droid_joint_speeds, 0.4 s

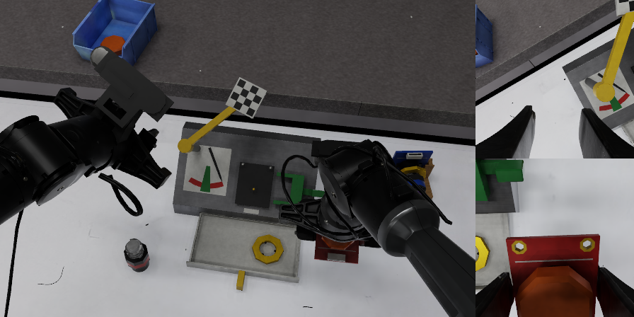R joints 29 109 -83 -12 60 36, 372 -126 109, 22 -7 -97, 2 -100 8, 59. L joints -27 88 -68 25 29 -13, 408 153 239, 75 -11 -65, -40 -85 -33, 33. Camera 18 -46 758, 57 10 -81, 18 -98 0

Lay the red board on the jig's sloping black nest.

[0.21, 0.10, -0.23, -0.25, -0.06, 0.29, 0.82, 0.00, 0.00, 0.00, 0.00, 0.00, 0.00, 0.66]
